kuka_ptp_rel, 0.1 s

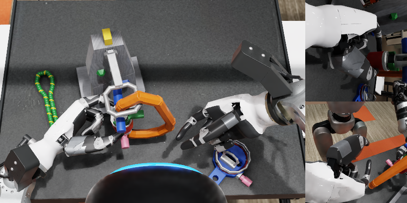R joints -52 -65 38 -5 52 57 46, 243 -57 180, -44 87 -24, 62 9 -78, 38, tips 5 74 184, -5 129 180, -14 82 116, -32 84 115, -51 89 116. L joints -13 30 -17 32 -32 -36 -36, 292 51 145, 1 -99 16, -100 -2 -5, 36, tips -3 -72 184, -12 -126 180, -21 -81 116, -38 -83 114, -56 -87 113. Camera 2 17 861, 42 -3 -91, -1 -100 3

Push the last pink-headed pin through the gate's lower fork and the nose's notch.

R: PTP_REL {A1 -0.80, A2 -0.99, A3 0.55, A4 -0.95, A5 -1.78, A6 -1.60, A7 0.91}
R: GRIP(45.5)
R: SET_thumb({thumb_x 0.0, thumb_y -0.9, thumb_z 0.2})
L: PTP_REL {A1 -0.44, A2 -0.03, A3 -0.06, A4 0.42, A5 -0.53, A6 0.41, A7 -0.79}
L: GRIP(0.0)
